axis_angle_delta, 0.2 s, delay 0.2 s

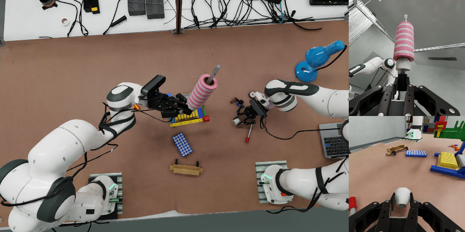R 343 -321 42, -43 75 -50, 87 50 0, 36. L 353 9 508, -39 -81 44, -67 58 47, 23. Camera 237 72 1203, 14 -1 -99, -7 -100 0

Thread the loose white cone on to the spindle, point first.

right position: 0.0 -0.1 0.3; rotation: -0.85 -0.39 0.36 0.3; gripper: 0.0
left position: 0.0 0.0 0.0; gripper: 0.0
